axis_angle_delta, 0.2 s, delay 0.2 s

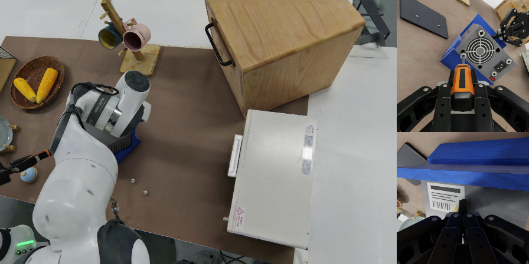R 516 -27 116, -12 62 -78, -71 -60 -36, 0. L 352 167 162, 70 -50 -51, -14 -80 59, 25. Camera 254 -572 924, 31 24 -92, 20 -96 -18

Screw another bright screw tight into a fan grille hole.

right position: -0.7 0.5 -0.7; rotation: 0.20 0.91 0.37 0.9
left position: 1.2 -0.7 -0.8; rotation: 0.72 -0.59 0.36 1.7; gripper: 0.0
